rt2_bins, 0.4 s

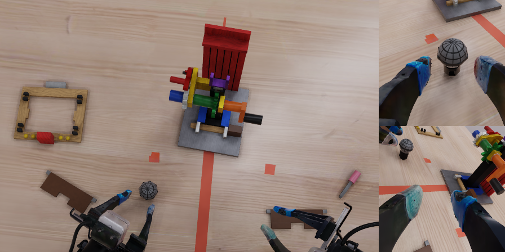R 176 -109 125, 51 85 -16, 81 -40 43, 29. L 201 109 48, 87 -41 -27, -43 -90 -4, 41. Camera 45 9 909, 33 3 -94, 9 -100 0

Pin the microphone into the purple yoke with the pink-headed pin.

0 150 96 117 57 136 169 162 129 125 155 137 189 171 109
